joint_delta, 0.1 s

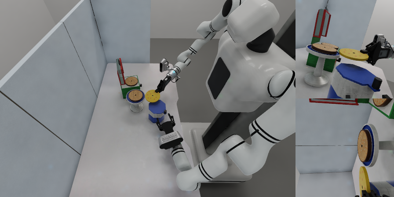R joints 2 90 -145 -66 10 -50 109, 324 -105 144, 61 78 -13, -8 -11 -99, 6. L joints -22 -120 51 19 105 92 -57, 287 43 89, 22 -96 -19, -92 -27 28, 62. Camera 375 431 730, 0 -64 -77, -100 -1 0

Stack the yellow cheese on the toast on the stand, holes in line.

R488532536509526510479494
